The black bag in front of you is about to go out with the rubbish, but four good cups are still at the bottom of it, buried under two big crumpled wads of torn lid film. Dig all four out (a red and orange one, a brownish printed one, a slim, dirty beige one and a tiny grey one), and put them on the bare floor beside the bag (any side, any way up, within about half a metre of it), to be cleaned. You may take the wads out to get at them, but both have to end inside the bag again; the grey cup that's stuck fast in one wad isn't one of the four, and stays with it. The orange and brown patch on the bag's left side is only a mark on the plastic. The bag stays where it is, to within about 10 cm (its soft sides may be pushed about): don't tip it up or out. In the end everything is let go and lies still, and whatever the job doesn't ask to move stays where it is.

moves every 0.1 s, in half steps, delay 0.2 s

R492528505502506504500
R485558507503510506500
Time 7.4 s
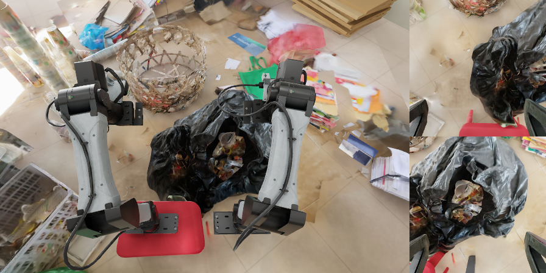C558 R548634354498588548600502501098 L438632352497588547600501505098

R476578506503516510500
R482552498505516508500
R484548497507520509500
R484554501509520509500
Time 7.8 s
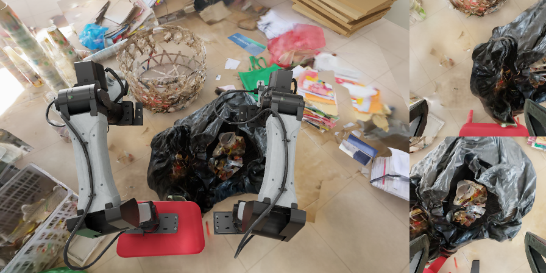C558 R545646356496588548600506498098 L438632352497588547600501505098

R478570502507522509500
R484552499503520508500
R486552499503520510500
R486556505509522509500
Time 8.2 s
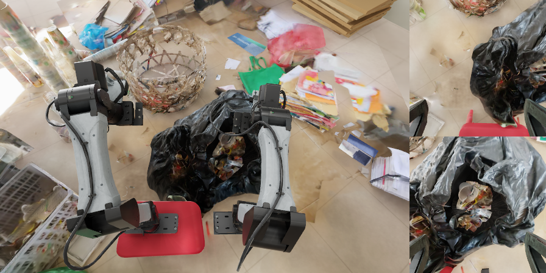C558 R542657357496586550599510491098 L438632352497588547600501505098

R480572504507524509500
R486552499503520508500
R488552499505522508500
R489556507509522509500
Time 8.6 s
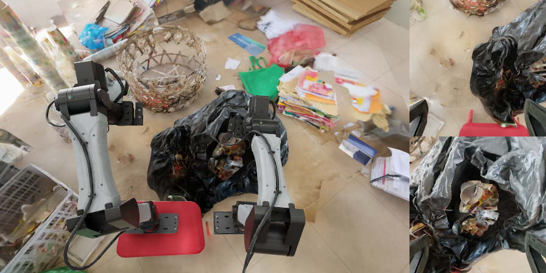C558 R539667359497585553598513485098 L438632352497588547600501505098

R482574504505524512500
R488554499503520508500
R488556501503520508500
R487566507505522510500
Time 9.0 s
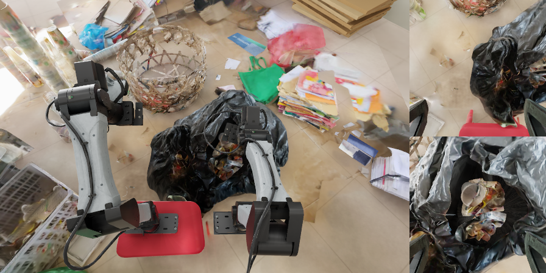C558 R535678360497583555595519477098 L438632352497588547600501505098

R484584505501524510500
R490568497499520508500
R492566503499520508500
R493566515503520508500
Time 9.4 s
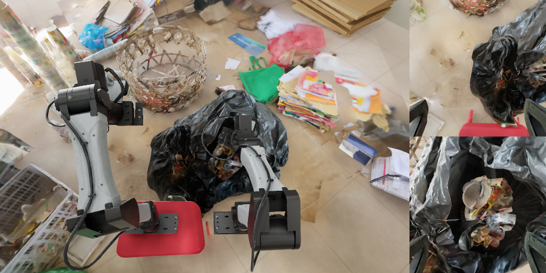C558 R532690361498582558593523471098 L438632352497588547600501505098

R489582515501520508500
R493588517496516504500
R498580522496514502500
R502568526498512502500
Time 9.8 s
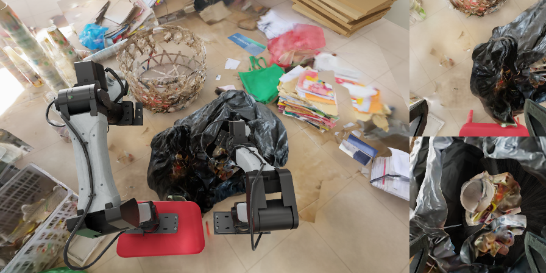C558 R530699365498580560590528466098 L438632352497588547600501505098

R501544516498508502500
R503536512498506500500
R504528518
R504528520
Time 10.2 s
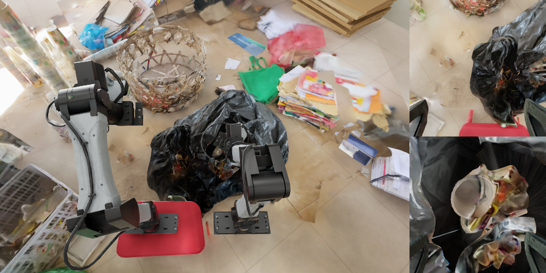C558 R530710370499581559588528462098 L438632352497588547600501505098

R504520522
R504510524504506500500
R505504528506504499500
R505500532508506501500
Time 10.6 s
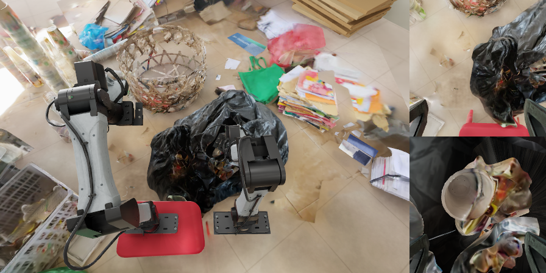C558 R530716370500582557588527462098 L438632352497588547600501505098

R503498534508504501500
R503500532506504499500
R503496530506504499500
R503492528506504499500
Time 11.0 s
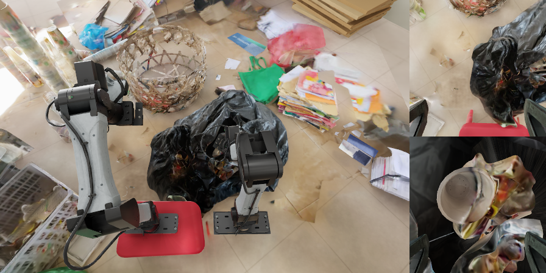C558 R530719371500582557588527462098 L438632352497588547600501505098

R502486526508504501500
R502486524508504501500
R502486522508504501500
R502488522506504499500
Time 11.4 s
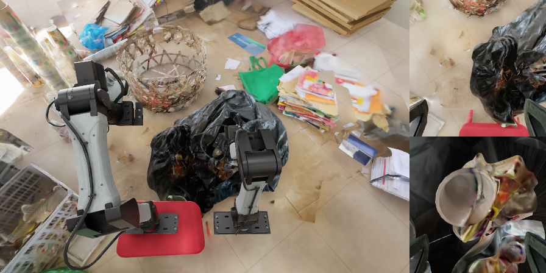C558 R530719372500582557588527462098 L438632352497588547600501505098

R504490518506504499500
R503494510
R502498502
hold
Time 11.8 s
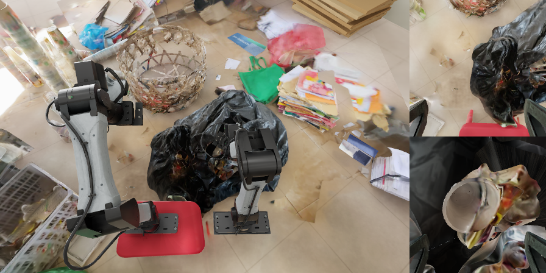C558 R530718375500580560588528462098 L438632352497588547600501505098

hold
hold
hold
R496524518500496498500
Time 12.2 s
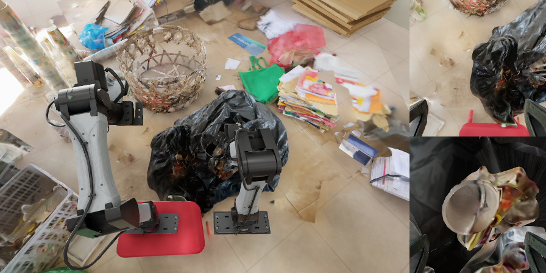C558 R530718375501580560588528461098 L438632352497588547600501505098

R493544535
R493544529498494498500
R494538525498494496500
R495530529500494496500
R495530529500494496500
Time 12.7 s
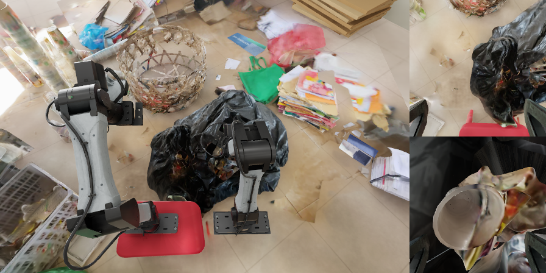C558 R530724379501580559588528461098 L438632352497588547600501505098

R496524518500494496500
R497520514500494498500
R497518514500494498500
R495516516500494498500
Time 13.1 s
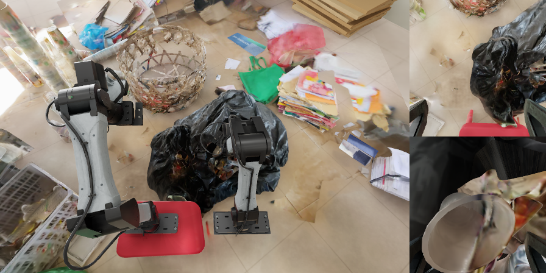C558 R529729383501581559588527461098 L438632352497588547600501505098

R494512519502494500500
R494508521502494500500
R494508521502494500500
R494508519504494500500
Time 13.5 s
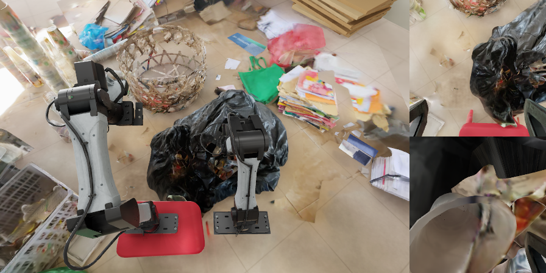C558 R530733384502581558588526461098 L438632352497588547600501505098

R493504515504494500495
R493500511502494500495
R495498507500494500490
R494500505500494500490
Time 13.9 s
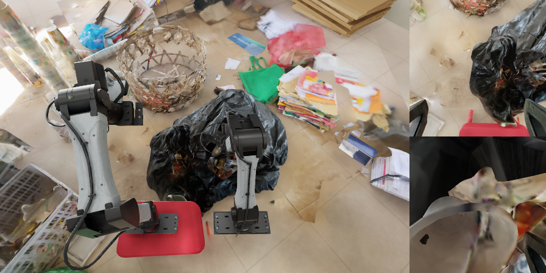C558 R530734386502581559588526461095 L438632352497588547600501505098

R494500501500494500490
R494502499498494500490
R496504496498494500490
R498502498498496500490
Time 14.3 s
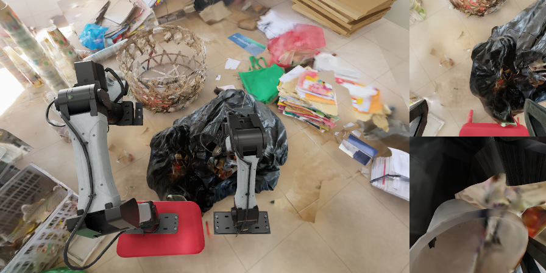C558 R529733387502580560589527462081 L438632352497588547600501505098

R496502498498498500490
R498502498498498500490
R500502498500500500495
R500500500500500502495
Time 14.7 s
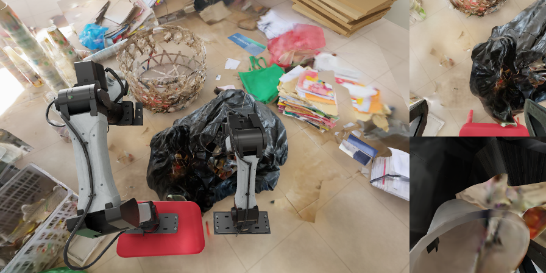C558 R529734387501580560589526463077 L438632352497588547600501505098

R500500500500500500495
R500500500500500500505
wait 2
R500482502513502511500
R498464504528502520500
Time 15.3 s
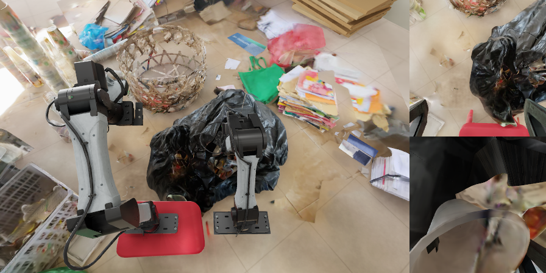C558 R529734387501580560589526464077 L438632352497588547600501505098

R500450496534506525500
R505446484532510525500
R504430480534518515500
R506412477532528503500
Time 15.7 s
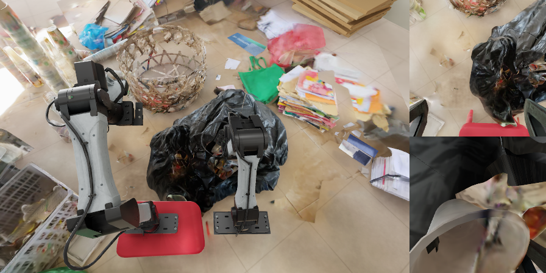C558 R529729388495568573586540469077 L438632352497588547600501505098

R510406475527538489500
R512404475526544480500
R523402468520548476500
R532402459514550477500
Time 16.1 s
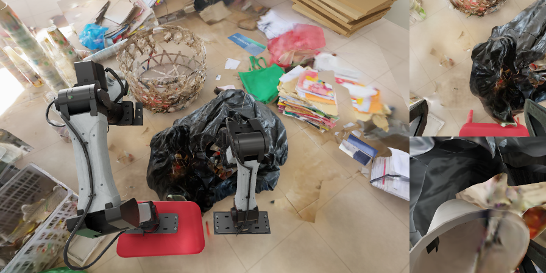C558 R527720385502559581584543467077 L438632352497588547600501505098

R535418467512542483500
R531414467505534491500
R526420453490526497500
R515406464494522503500
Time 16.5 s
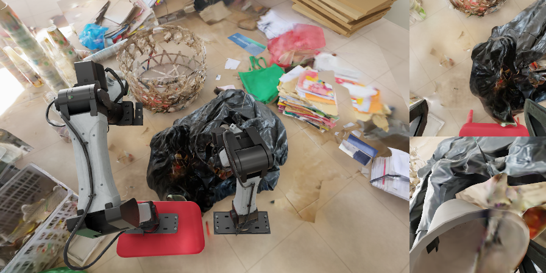C558 R528709380522557579582533454077 L438632352497588547600501505098

R505386484503520510500
R504390480499518510500
R506400475497518510500
R516408472501518512500 L514512503498510504500
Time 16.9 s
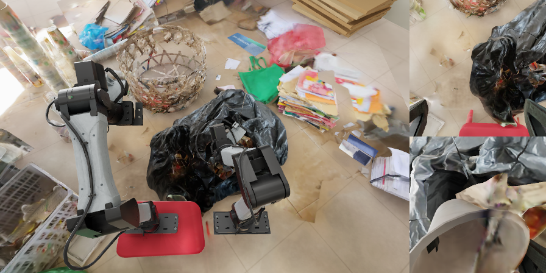C558 R531700370529569566579521443077 L438632352497588547600501505098

R527420465501520514500 L531526505497520506500
R536428455497520514500 L543534506497526508500
R530442473503516512500 L532518501499522508500
R536448481505516512500 L530514497501522510500
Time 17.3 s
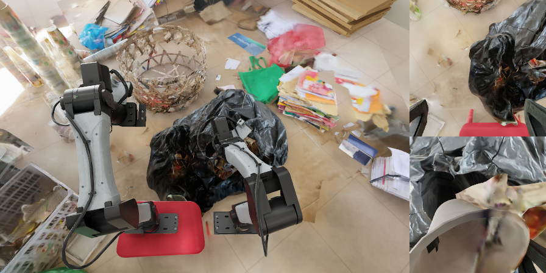C558 R534690361532577555575516435077 L441636353499589545600502499098

R550454471501514510500 L534514499503524512500
R565452462499516508500 L542524500501528512500
R544454478503510506500 L532514499501522510500
R549464491504504504500 L530514499501522510500
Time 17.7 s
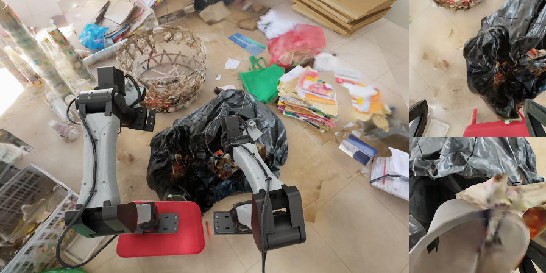C558 R541685354533582547568515428077 L447641354501590543599505486098

R564472494502502502500 L534518503501524512500
R581474491500500500500 L540526502499528512500
R558474495 L530516499501522510500
R556476501504492500500 L528516501501522510500
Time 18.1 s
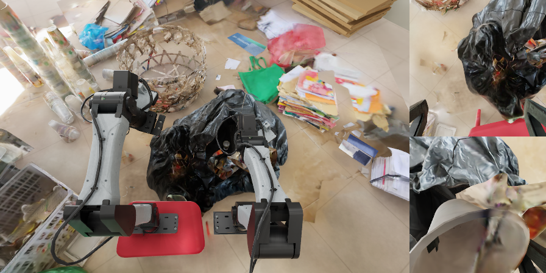C558 R552682351533584543562515423077 L453645354502591540596509473098

R565476506504494500500 L534520503501526510500
R581476509506496497500 L541528504499530510500
R559478513506492497500 L530522503499522508500
R559484511502490498500 L530524503497522510500
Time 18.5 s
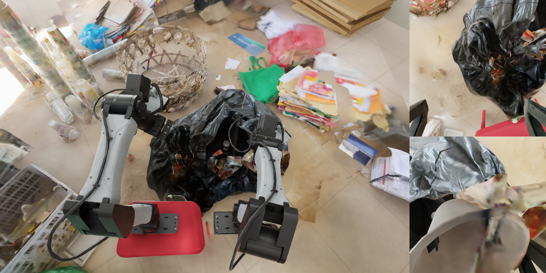C558 R566681349533585541560515421077 L459650355504592539590513459098

R567484512502492498500 L535530507497524510500
R583482512504494496500 L543538508495530512500
R561484512504494496500 L531530505497522510500
R562486514504492496500 L533530505497524510500
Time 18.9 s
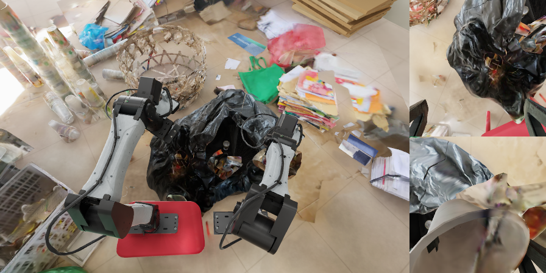C558 R577682349532586539559514421077 L465655356505593537584516448098

R570490520504494496500 L535530507497524510500
R586492520504496496500 L545538508495530511500
R564492516504496496500 L533532505495522509500
R562496520504494496500 L534532503495524509500
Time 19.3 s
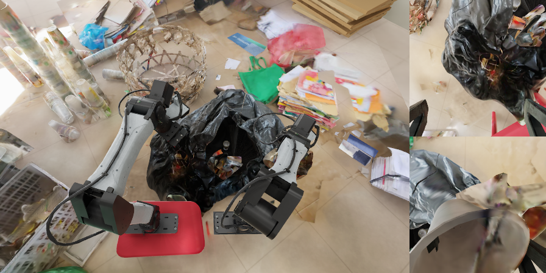C558 R587683350532587538560513421077 L470659356505594535577518439098

R569500528506496495500 L539534506497526510500
R583504533504498496500 L549540506495530512500
R562502522 L534534503495522511500
R561504527504496496500 L536534503497522510500
